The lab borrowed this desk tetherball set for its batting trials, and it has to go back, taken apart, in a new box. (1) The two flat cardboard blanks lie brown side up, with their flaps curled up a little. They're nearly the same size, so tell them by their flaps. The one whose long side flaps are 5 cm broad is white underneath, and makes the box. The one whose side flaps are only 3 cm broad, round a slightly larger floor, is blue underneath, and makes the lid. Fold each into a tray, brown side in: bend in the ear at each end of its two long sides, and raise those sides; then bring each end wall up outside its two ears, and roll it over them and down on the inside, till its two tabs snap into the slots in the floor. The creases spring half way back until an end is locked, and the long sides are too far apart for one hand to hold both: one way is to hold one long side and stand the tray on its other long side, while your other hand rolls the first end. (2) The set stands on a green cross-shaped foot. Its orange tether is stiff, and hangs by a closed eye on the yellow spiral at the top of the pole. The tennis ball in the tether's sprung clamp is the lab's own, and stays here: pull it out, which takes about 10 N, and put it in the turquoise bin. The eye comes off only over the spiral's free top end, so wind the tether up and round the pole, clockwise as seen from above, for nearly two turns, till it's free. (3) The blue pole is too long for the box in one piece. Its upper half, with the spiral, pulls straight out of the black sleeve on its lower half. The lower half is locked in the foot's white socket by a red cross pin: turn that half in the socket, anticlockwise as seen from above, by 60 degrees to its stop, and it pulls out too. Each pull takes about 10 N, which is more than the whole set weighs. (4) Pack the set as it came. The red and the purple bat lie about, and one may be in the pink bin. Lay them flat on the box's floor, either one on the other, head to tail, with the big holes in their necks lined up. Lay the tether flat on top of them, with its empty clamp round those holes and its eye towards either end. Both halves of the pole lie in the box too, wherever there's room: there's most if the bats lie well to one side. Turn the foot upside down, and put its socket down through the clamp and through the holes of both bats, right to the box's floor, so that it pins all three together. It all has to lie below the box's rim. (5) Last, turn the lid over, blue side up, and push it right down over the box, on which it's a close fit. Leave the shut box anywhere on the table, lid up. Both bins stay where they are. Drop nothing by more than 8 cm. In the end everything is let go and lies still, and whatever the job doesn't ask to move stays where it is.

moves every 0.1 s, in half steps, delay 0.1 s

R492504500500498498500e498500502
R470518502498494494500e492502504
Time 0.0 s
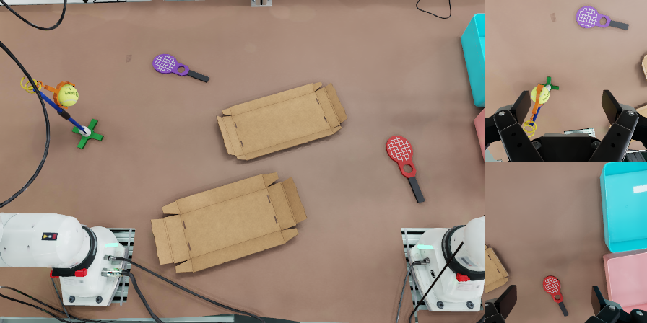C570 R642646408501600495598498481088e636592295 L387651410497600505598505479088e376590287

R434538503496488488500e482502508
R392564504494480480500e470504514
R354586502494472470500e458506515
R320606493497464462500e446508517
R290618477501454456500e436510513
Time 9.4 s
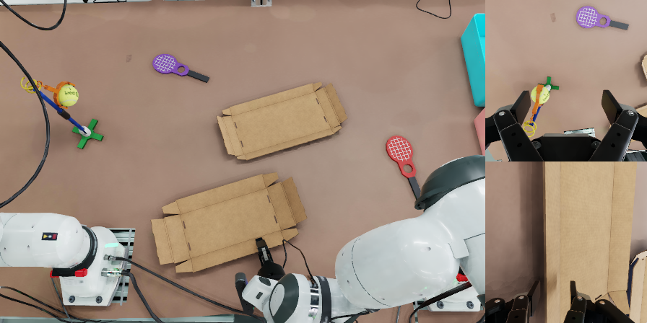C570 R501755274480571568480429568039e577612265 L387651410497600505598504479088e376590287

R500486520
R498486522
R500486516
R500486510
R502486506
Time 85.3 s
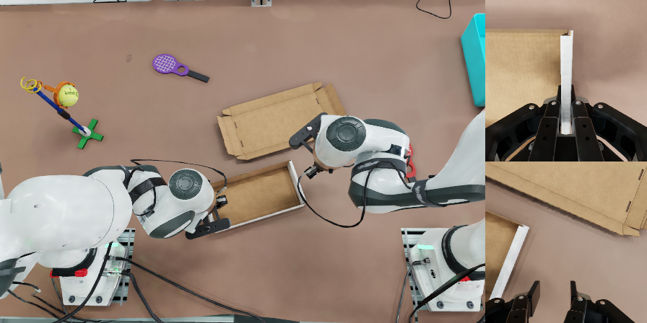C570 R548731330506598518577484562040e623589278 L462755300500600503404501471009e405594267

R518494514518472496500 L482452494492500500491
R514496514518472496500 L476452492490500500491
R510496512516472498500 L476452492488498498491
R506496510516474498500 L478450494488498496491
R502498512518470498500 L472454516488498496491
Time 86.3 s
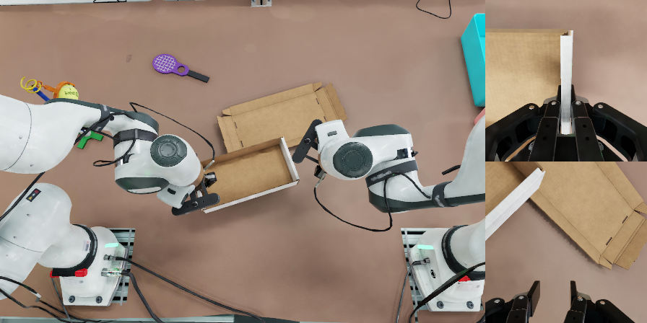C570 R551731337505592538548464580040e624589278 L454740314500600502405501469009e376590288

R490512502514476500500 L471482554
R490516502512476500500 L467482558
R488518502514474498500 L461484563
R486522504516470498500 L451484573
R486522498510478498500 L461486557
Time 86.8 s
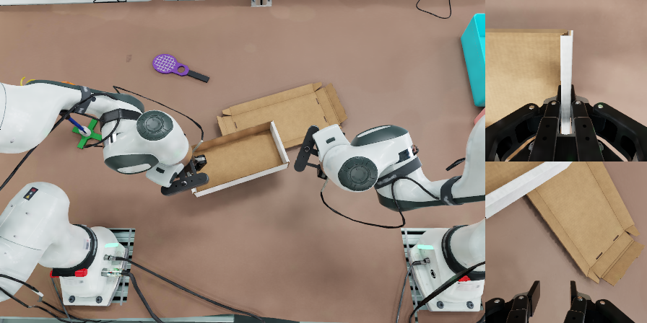C570 R550730341502588548533454583040e624589279 L447738326500600501405501468009e367592293

R486524498510478498500 L455486555e444512515
R484522502512474498500 L449486555498506500491e438516515
R480520506514468498500 L439486561498506500491
R482520502510476500500 L455486545496506498491
R480522502510476500500 L449488545496506498491
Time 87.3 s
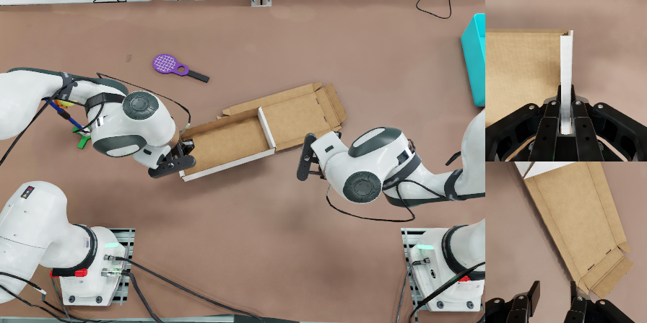C570 R550732343498583555518446582040e622589279 L437737337499600502405500468009e360593294

R478522504510472498500 L443490545496506498491
R476522506512470498500 L433492553498506500491
R480522502508476500500 L445492541
R480522500508478500500 L449490537498506498491e448516497
R480522498506478500500 L456490533498506498491e450516497
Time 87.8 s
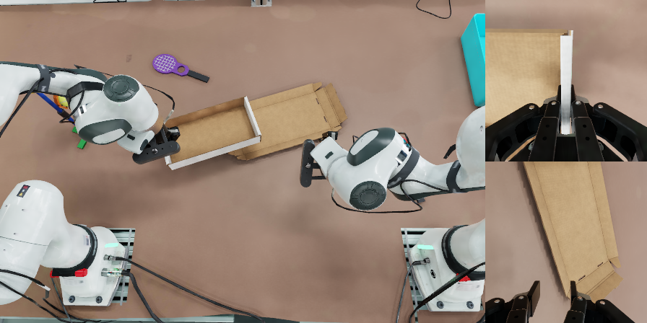C570 R548733345492579561504439579040e620590280 L427737346500600501405500468009e352595294

R480520498506478500500 L460490531498506498491
R482520498506482500500 L464490527498506498491
R484520498504484500500 L470490524498506498491
R486520496504486500500 L474492520498506500491
R486518496504488502500 L478492518498506500491
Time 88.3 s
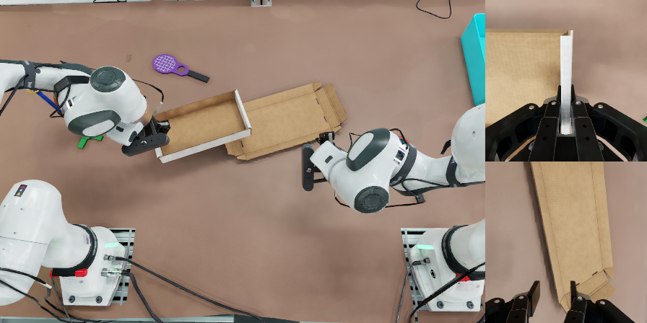C570 R547733346488576564494435576040e618590281 L420736352500600501406500467009e346597294

R488518496502490502500 L482492514498508500491
R486518500506482500500 L486492510500508500491
R484520504510474498500 L492492506500508500491
R484522506512470496500 L494492504498506500491e478508500
R486524502510478498500 L496492502498506498491e478508500
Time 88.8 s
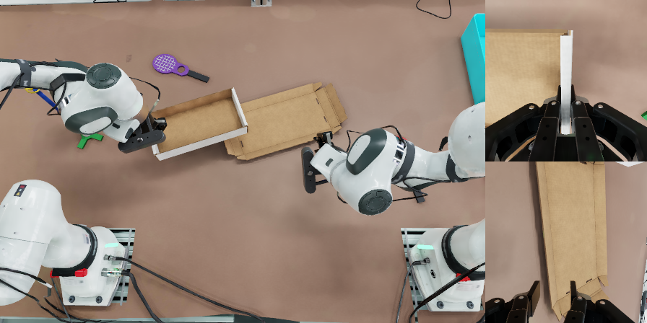C570 R546734348483573566486432572040e616591282 L417736353500600501405500468009e345597294

R488522498504486500500 L498492502498506498491
R488520494500490502500 L500492500498506498491
R488516490500492504500 L498494500
R490516490498494504500 L498494500
R492516488498496504500 L498496500
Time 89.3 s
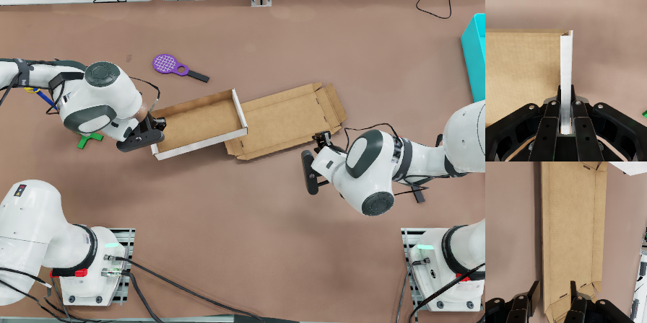C570 R545735349480571568480430568040e615591283 L417736354500600500405500470009e343598294

R494514490
R494512492
R496506496
hold
hold
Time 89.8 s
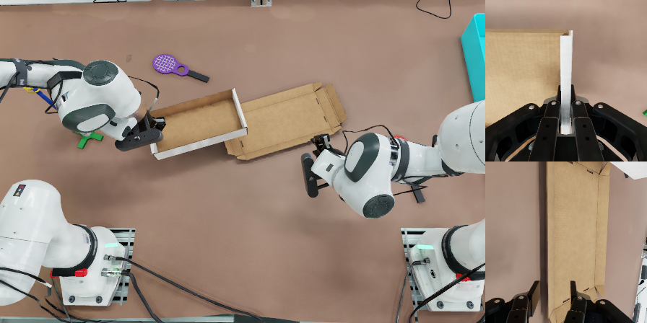C570 R544737348478571567480430568040e613592283 L417735354501600500404501471009e342598294

hold
hold
hold
hold
hold
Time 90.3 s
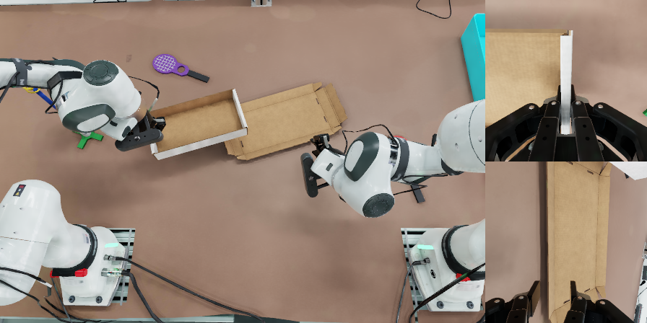C570 R544737348478571567480430569040e612592283 L417735354501600500404501471009e342598294

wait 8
R496526510
R492554520502500498500
R488580530
R485598536502502494500
R486588532502504494500
R484572532
